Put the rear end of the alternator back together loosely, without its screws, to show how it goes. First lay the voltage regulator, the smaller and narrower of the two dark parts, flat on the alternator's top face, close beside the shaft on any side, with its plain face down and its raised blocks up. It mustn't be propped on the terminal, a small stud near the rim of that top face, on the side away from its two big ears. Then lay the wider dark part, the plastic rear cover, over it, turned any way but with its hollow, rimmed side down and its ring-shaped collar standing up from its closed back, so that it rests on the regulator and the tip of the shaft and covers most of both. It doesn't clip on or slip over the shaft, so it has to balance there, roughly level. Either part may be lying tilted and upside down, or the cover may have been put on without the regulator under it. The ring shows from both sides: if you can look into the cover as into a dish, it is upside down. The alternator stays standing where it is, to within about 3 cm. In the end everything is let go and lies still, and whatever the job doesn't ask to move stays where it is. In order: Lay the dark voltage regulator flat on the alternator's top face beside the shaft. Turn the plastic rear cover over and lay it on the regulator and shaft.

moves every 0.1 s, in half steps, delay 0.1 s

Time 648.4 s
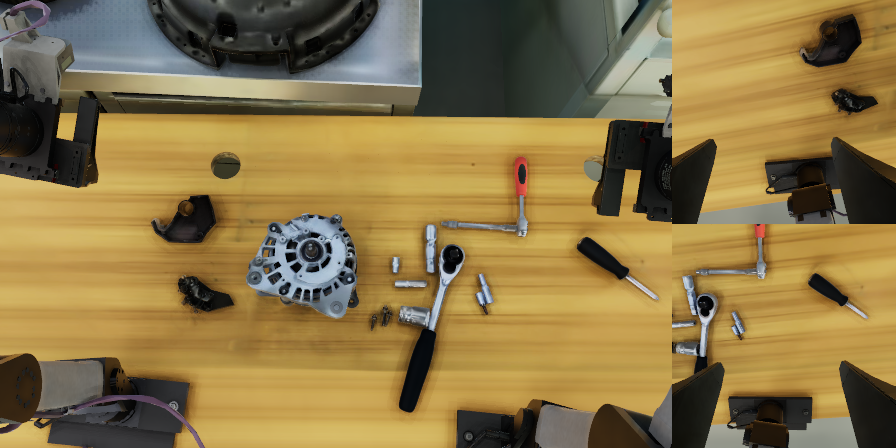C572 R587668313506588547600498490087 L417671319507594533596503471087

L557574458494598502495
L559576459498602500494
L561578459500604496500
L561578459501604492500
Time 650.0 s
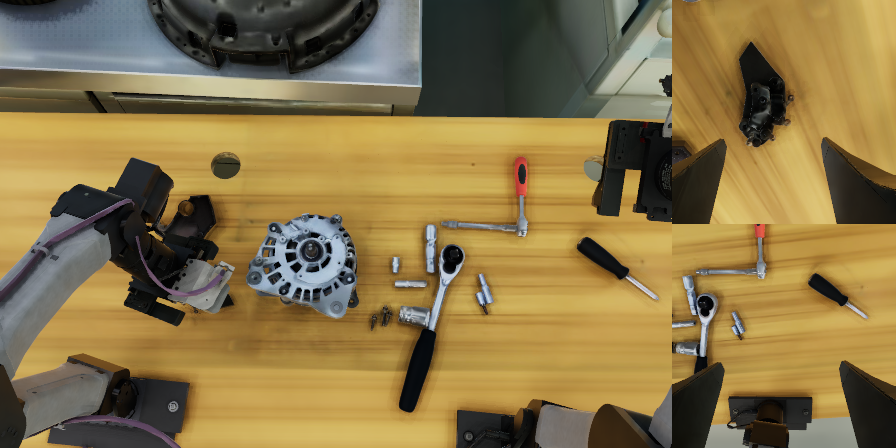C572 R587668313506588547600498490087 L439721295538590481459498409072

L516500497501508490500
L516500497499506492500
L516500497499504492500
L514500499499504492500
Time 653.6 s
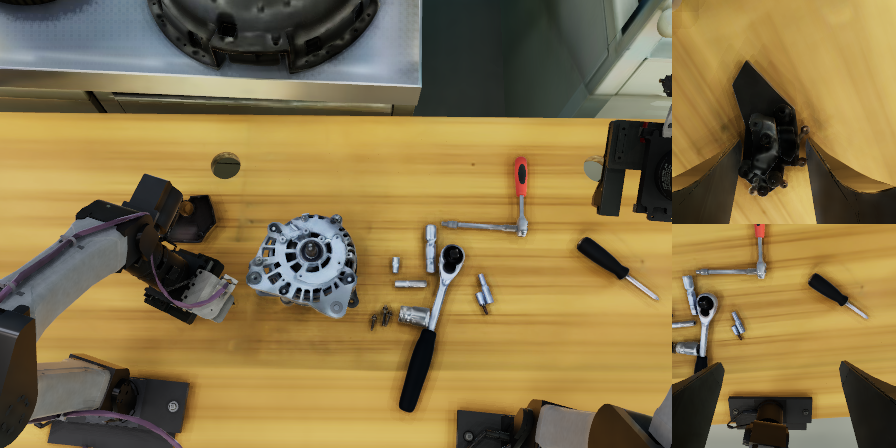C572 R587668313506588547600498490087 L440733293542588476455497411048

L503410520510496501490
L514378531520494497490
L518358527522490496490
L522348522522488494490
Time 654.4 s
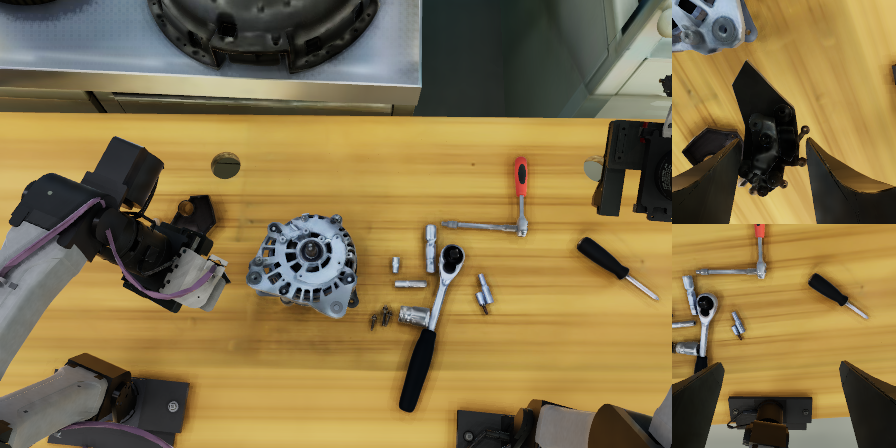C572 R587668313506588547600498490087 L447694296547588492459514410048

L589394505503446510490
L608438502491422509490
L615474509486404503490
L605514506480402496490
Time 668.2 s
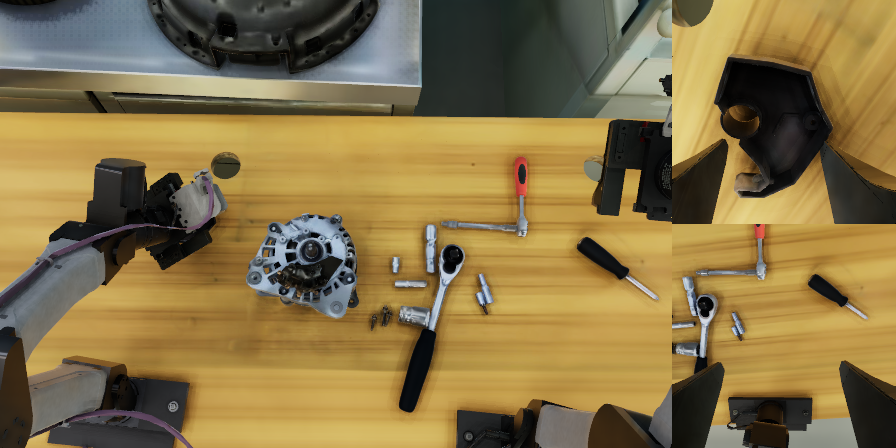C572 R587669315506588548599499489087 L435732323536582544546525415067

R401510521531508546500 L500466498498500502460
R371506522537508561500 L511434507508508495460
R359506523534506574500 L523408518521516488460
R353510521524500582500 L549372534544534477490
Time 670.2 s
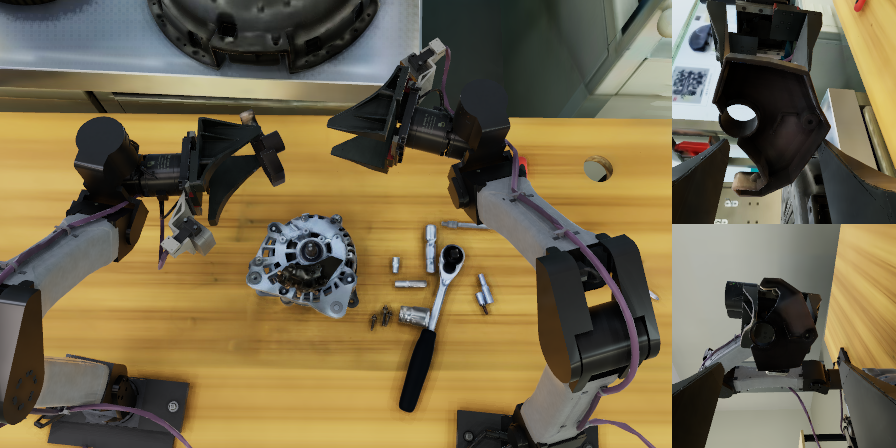C572 R493682343403505525505600500087 L472685338600500506500600492067

R483484489492486507500 L516474497516512497490
R491484491498490504500 L512476497510506499490
R491486493500492502500 L510480501504504500490
R492488495502494502500 L508478503506502500490
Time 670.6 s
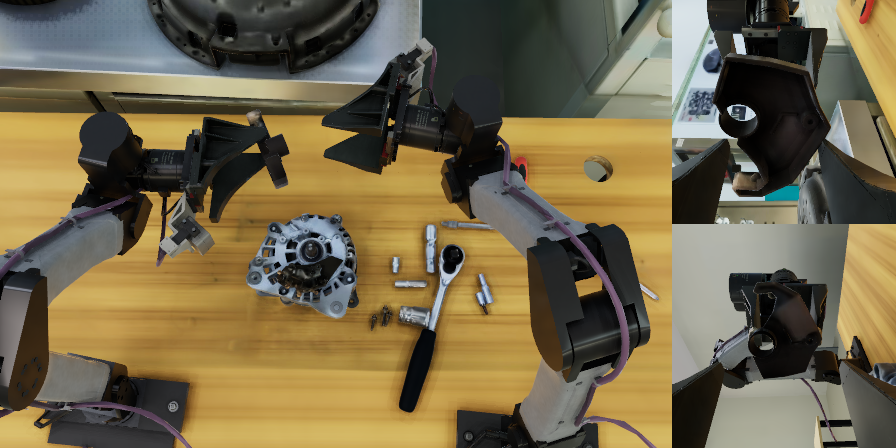C572 R492681342402504521503600496087 L473685337600500502500600495067

R492490495502494502500 L508474503508502497490
R492490497502494502500 L508474503508502497490
R492490497502494502500 L508478503
R492490497502494502500 L508484503
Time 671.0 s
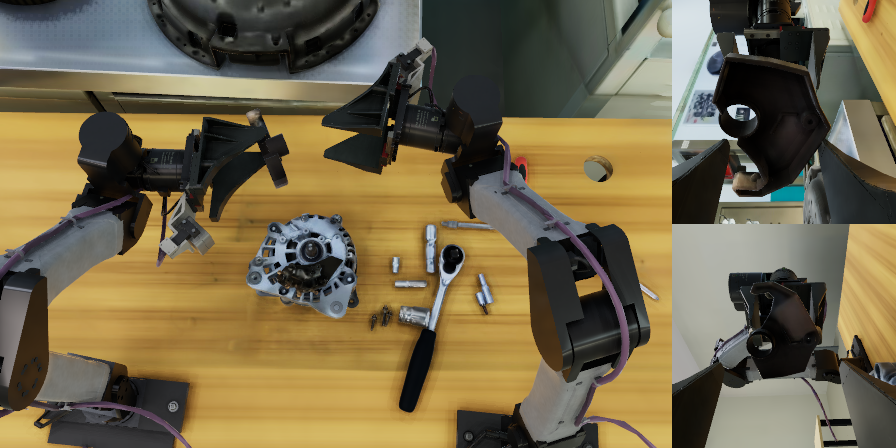C572 R492681342402504521503600496087 L473684337600499501501600499067

R492490497502494502500 L508484503
R492490497502494502500 L508484503
R492494495 L508484503
R494496496 L506484506
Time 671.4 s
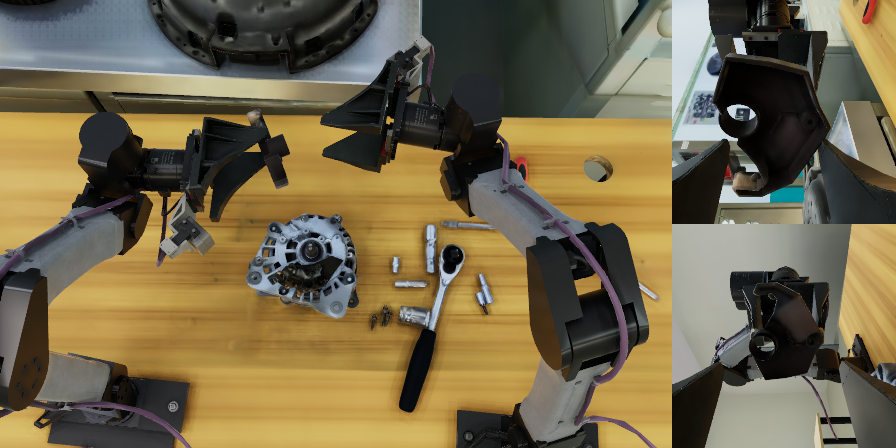C572 R491680341402503519503600497087 L473683337600499501501600498067

R498500498 L504488504
L502494504
L502496502
L500496502
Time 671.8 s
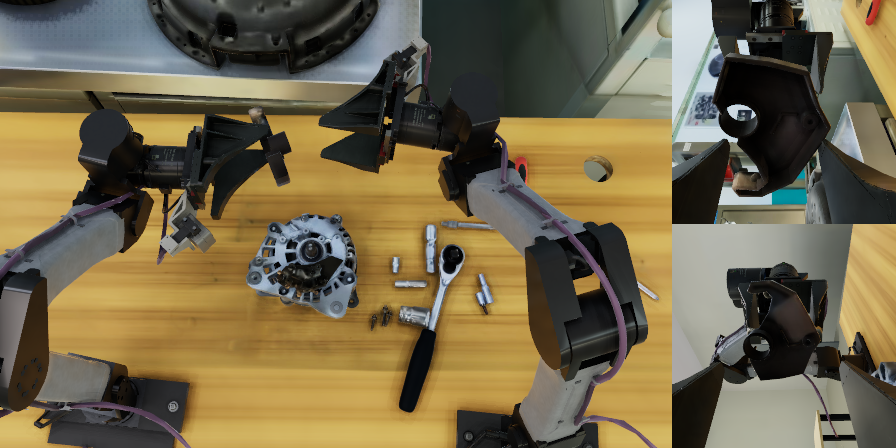C572 R491680341402503518503600497087 L474682337600499500501600499067

L500496504
L500496504
L500496504
L500496502
L500496504
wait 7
R487500493
R475500488
R458500479
R452500478
R467500488500506500500
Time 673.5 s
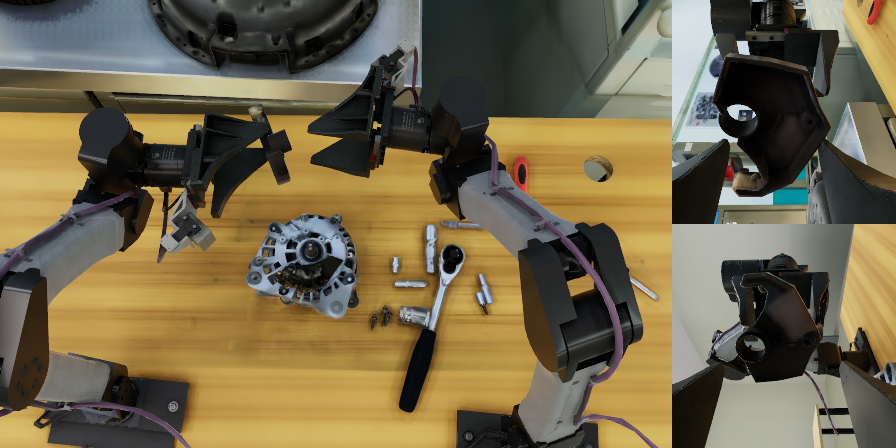C572 R485680337401503514503600498087 L474682337600499500501600499067

R473500494500508500500
R478502496498510498500
R482502495498510498500
R482502495498508498500
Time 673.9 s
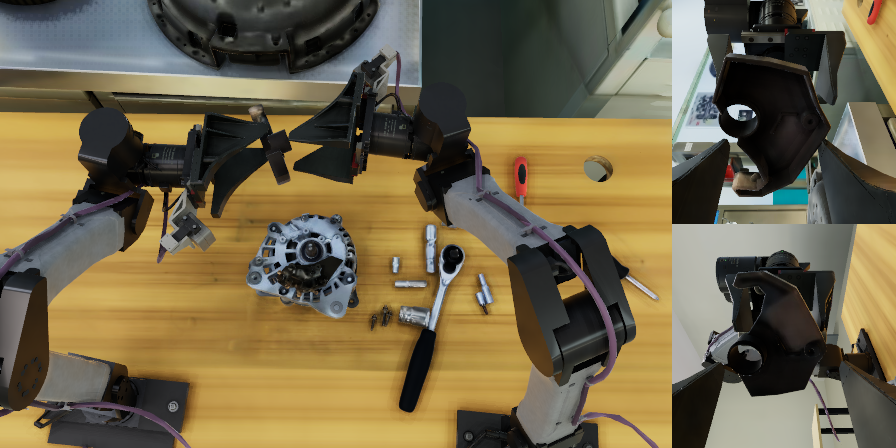C572 R480680335401503514502600498087 L474682337600499500501600499067

R486502497498508498500
R486502495498508498500
R490502495498508498500
R490502497498508498500
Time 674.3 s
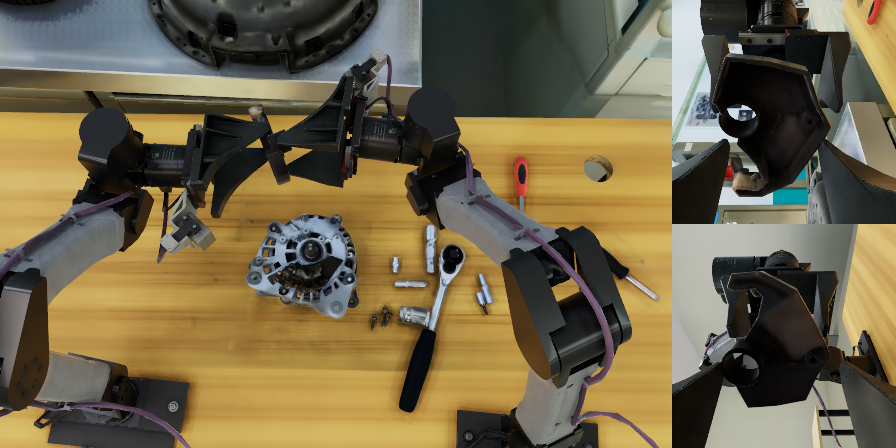C572 R477680334401503515502600498087 L474682337600499500501600499067

R490502497498508498500
R488502495498506498500
R494502496498506498500
R498502500498506498500
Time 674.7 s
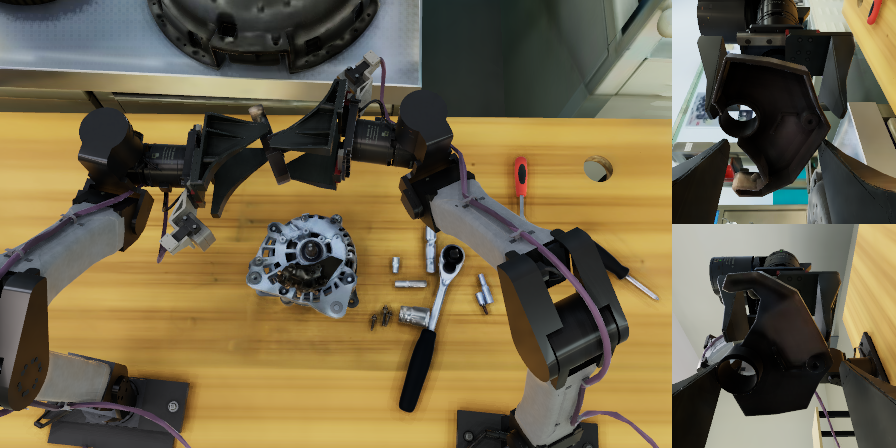C572 R475680333401503515502600498087 L474682337600499500501600499067

R502502502498508498460
R502502502498508498460
R502506500498506498460
R502506500498506498460
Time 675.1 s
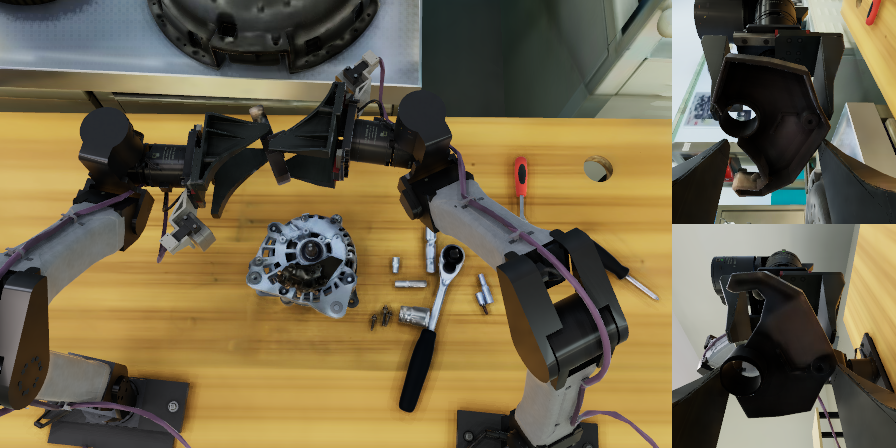C572 R475679333401502515502600498073 L474682338600499500501600498067

R502506500498506498460
R502506500498506498490
R502506500498506498490
R502504500498506498490
R502506500498506498490
R502504500
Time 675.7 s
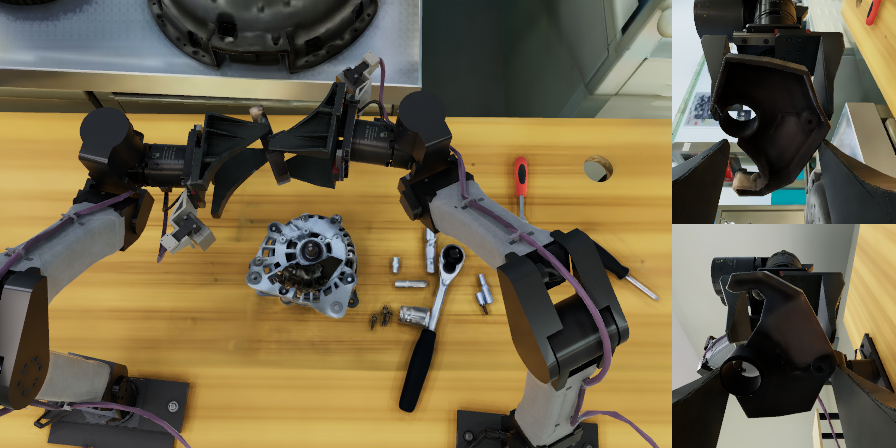C572 R475679333401503516502600498073 L474682338600499500501600498067

R502504500
R502504500
R502504500
R502506500
R502504500
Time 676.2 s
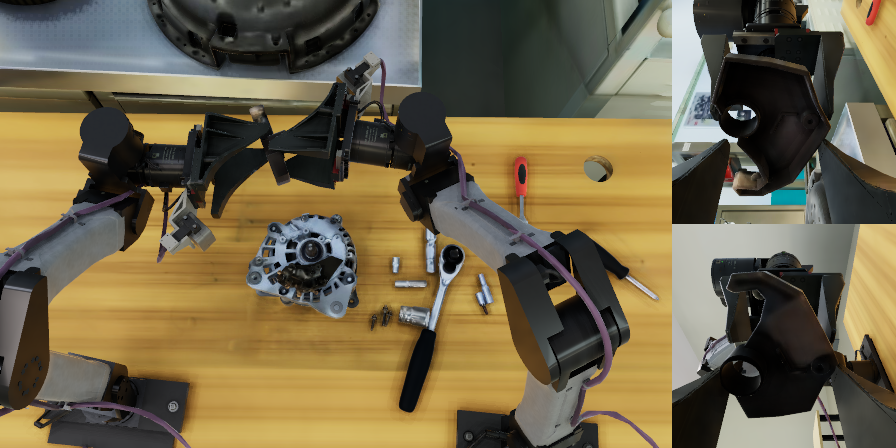C572 R475679333401503517502600498073 L474682337600499500501600498066

R502504500
R502504500
R502504500
R502504500
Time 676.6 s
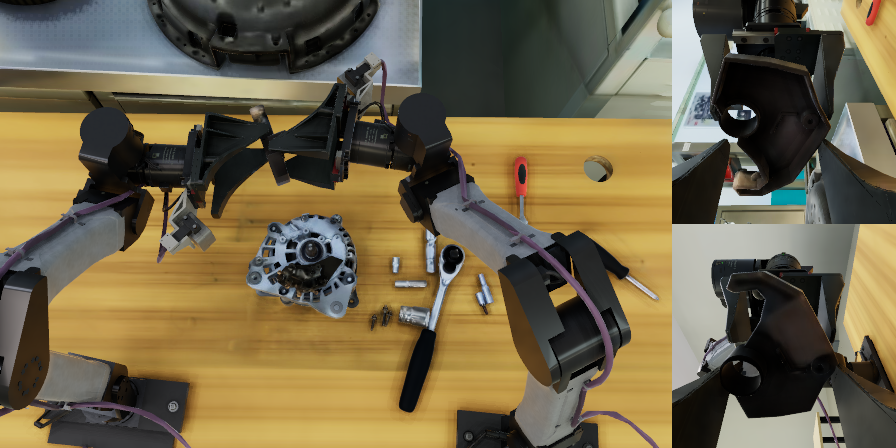C572 R475679333402503517502600498073 L474682337600499500501600498066

R502504500
R502504500
R502504500
R502504500
R502504500
R502504500
R502504500
R502504502
R500504500
R500504500
R500504500
R500504500 L500500498500500500521
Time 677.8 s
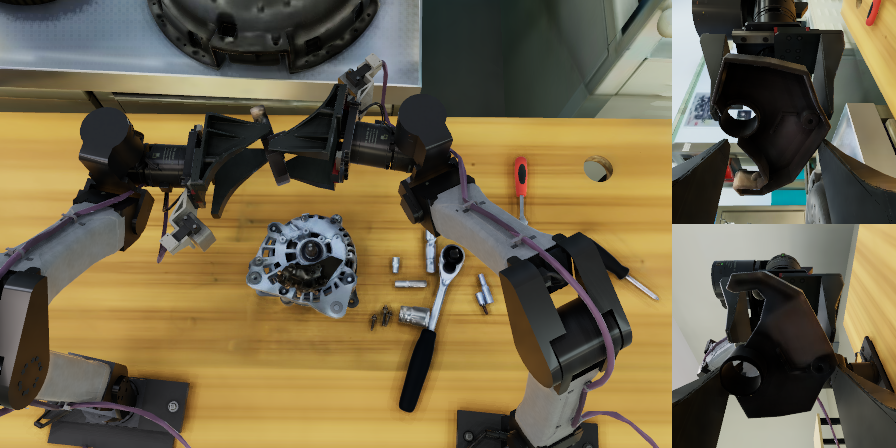C572 R475679333402503518503600497073 L474682337600499500501600498066

R500504500 L500500498500500500521
L500500498500500500518
R500492502 L500504500
R500492504 L500506500
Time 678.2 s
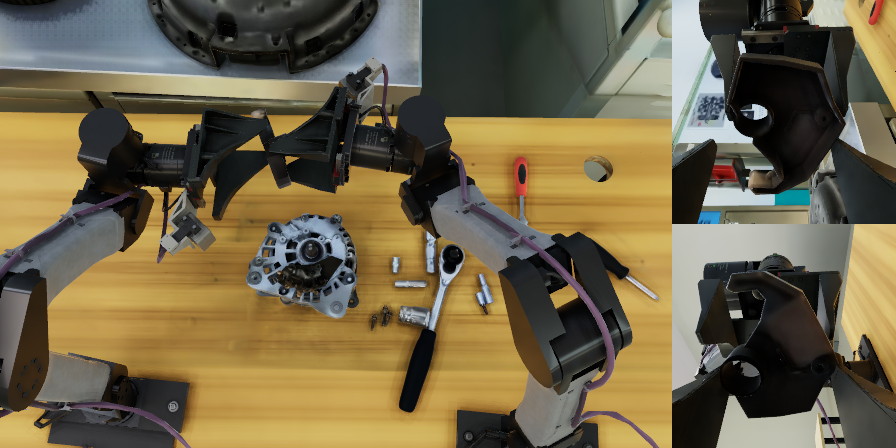C572 R475681333402505518504600496073 L474681337600499500501600500086

R500492502 L500506500
R498492502 L500506500
R498492502 L484506503
R498492502 L470506504
R498492502 L442506506496492500500
R498492502 L420506506496486500500
R500492502 L409510493486478501500
R500492502 L408518483472472500500
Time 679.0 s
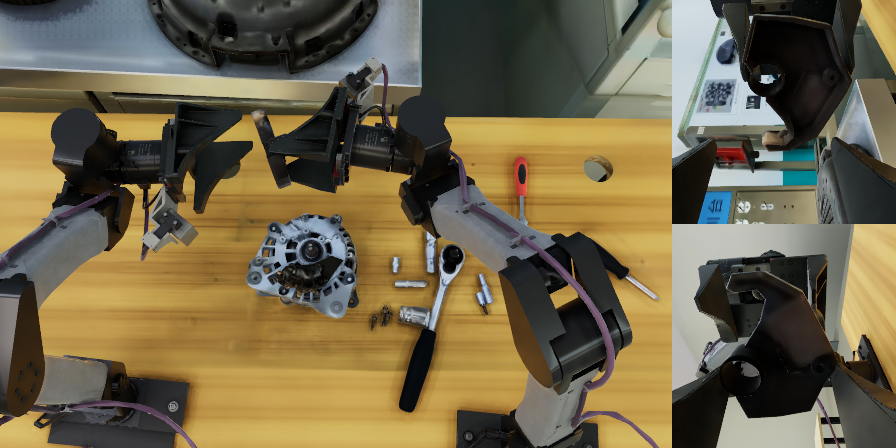C572 R475681333402504518504600496073 L462679340599498510502600502086

R498492502 L430520481448468498500
R498492500 L455522485427466495500
R498492500 L467522492417462492500
R498492502 L464520501415454492500
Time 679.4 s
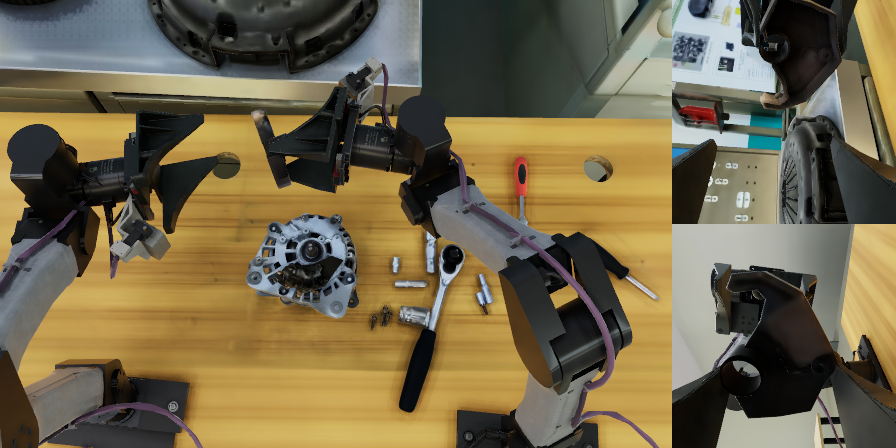C572 R475681333402504518504600496073 L454679334597503526504596473086

R498492502 L460520505411450491500
R498492502 L459510509413448490500
R498492502 L459502511417444492500
R498492502 L459500509417442492500
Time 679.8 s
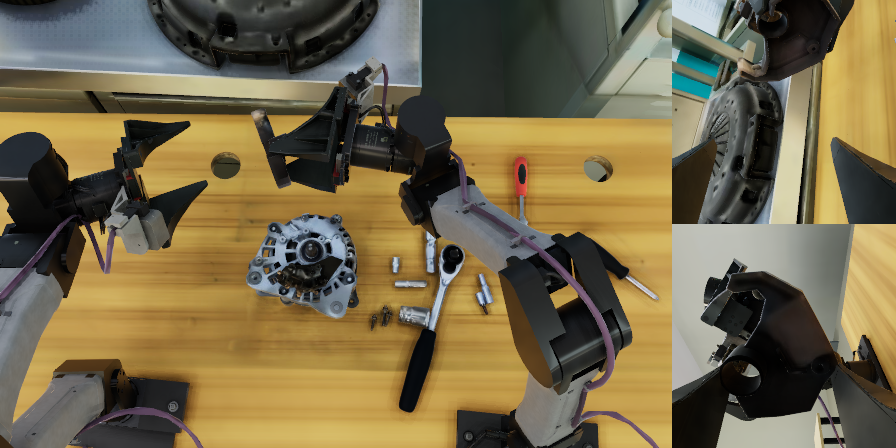C572 R475681333402504518504600496073 L449680329588518544517574435086

R498492502 L458502507419440492500
R498494502 L458502503421438492500
R498494502 L460504501423436494500
R500496502 L460504499425434494500
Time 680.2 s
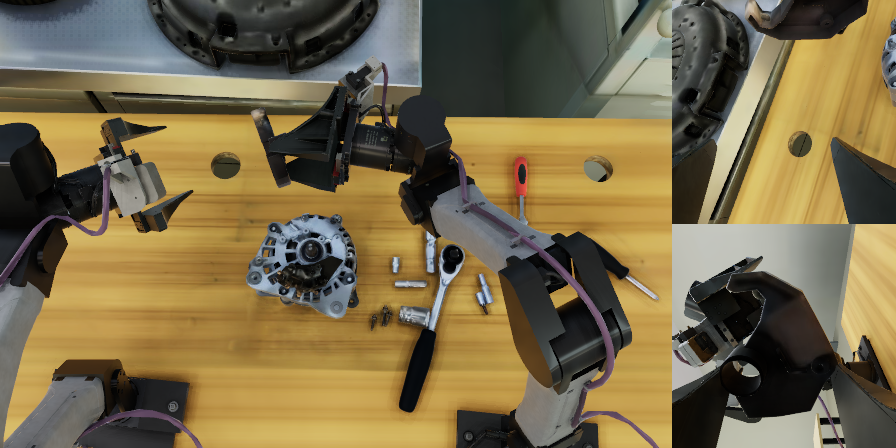C572 R475680333402504518503600497073 L444679326573538556541541418086

R500496502 L458504499427430495500
R498496502 L458508499426426498500
R501500490505506492490 L456510497430422499500
R504506480511512483490 L454510497434418503500
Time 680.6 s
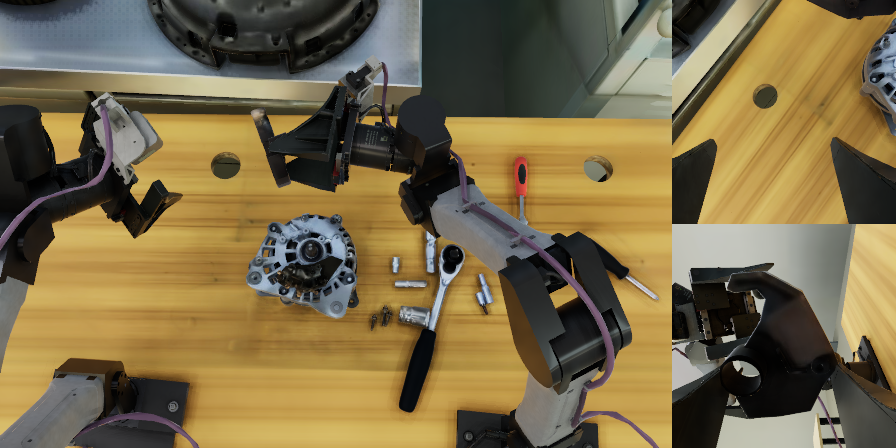C572 R475682333402505518505600496073 L440676323554561558567512426086

R513508459527518462490 L452510496438414507500
R517498437544520447490 L450508496442410508500
R517488433561512435490 L450506496451410514500
R520494442571506431490 L452506496459410517500
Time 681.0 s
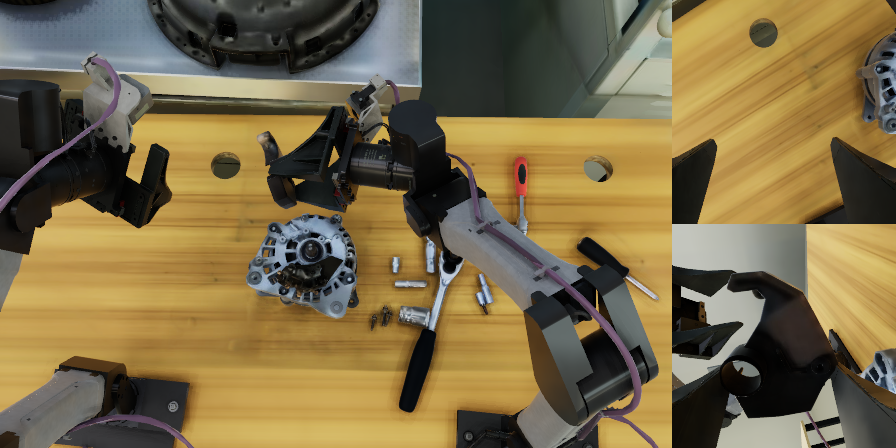C572 R477688322410536525537593500073 L436675319523583550592498461086

R521506460571500427490 L460506501471428516500
R520500472571494425490 L466506503481442513500
R520490478571486425490 L476506504489462509500
R523484480569480427490 L486506505492476507500
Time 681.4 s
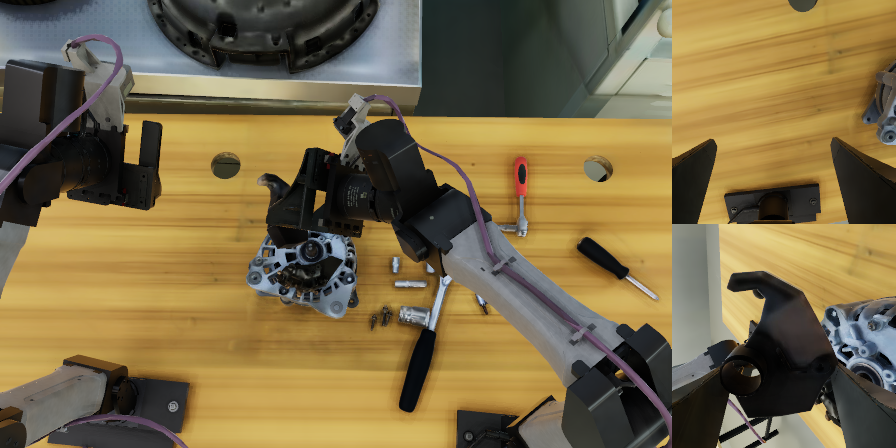C572 R480694314427561529568571521073 L433674320507588546599500485086

R525484482565474427490 L492506505494488504500
R527486482561472427490 L496508502492492503500
R525492488555468428490 L498510500492494503500
R523504490550466424490 L498510502492496503500
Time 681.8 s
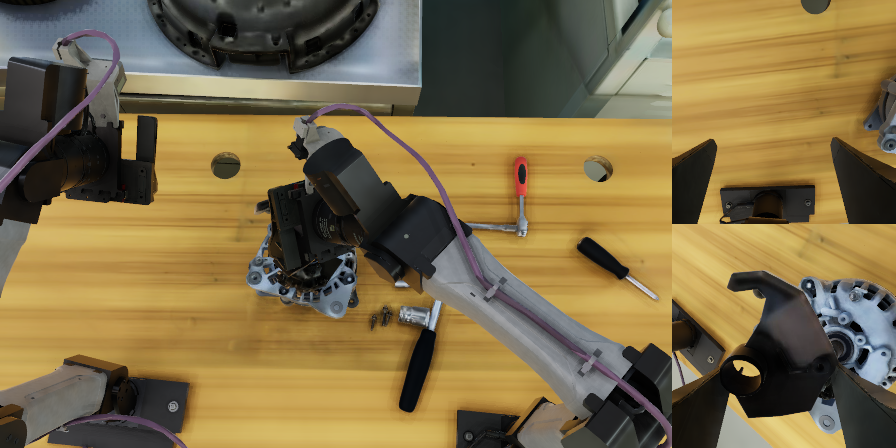C572 R483693306447577536581533549073 L432674320504588547599501489086

R522514496545466426490 L498510502494496502500
R520514501541466431490 L500510502494498502500
R520510502532476449490 L500510500494498502500
R520508501526484466490 L500510500494498502500
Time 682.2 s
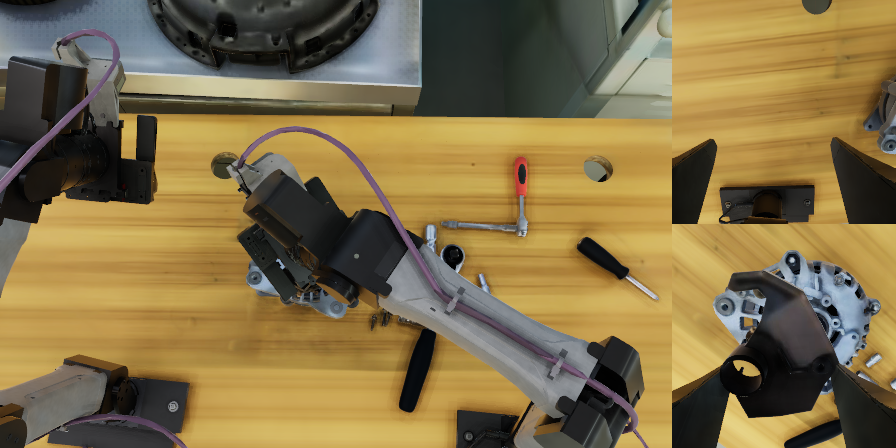C572 R485697304468585541574495567073 L432674320504588547599501489086

R518514501516492479490 L498510500494498502500
R516522499509496485490 L498510500494498502500
R516524497505498490490 L498510500494498500500
R516522495503500492490 L498510500494496500500
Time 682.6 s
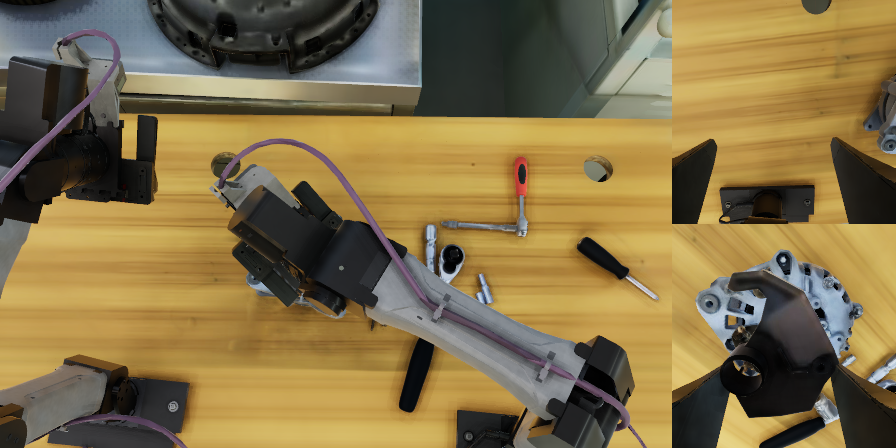C572 R486698304472584546572487569073 L432674320504588547599501489086

R514514495501500492490 L500510500494496500500
R512508493502500494490 L500510500494498500500
R512508493 L498510500494498502500
R512508493 L498510500494498502500
R512508493 L498510500492496501500
R512508493 L498510500494496500500
R512508493 L498510500494498500500
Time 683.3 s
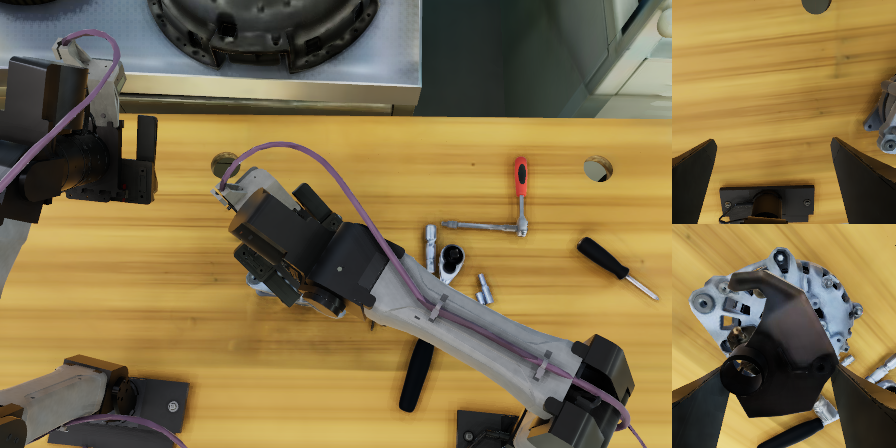C572 R487699304473585546571486568073 L432674320504588547599501489086

R510504495 L498510500494498502500
R508500495 L500510500494498502500
R506496498 L498510500494496500500
R504498498 L498510500494498500500
